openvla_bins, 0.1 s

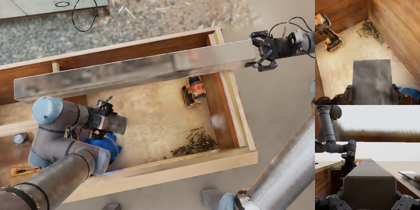R 308 -182 848, -99 16 1, -16 -96 21, 78. L -178 68 918, 42 18 89, -26 96 -7, 68. Camera 1229, 0 -22 -98

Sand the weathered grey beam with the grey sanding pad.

128 128 128 128 128 128 141 120 126 116 127 126 125 139
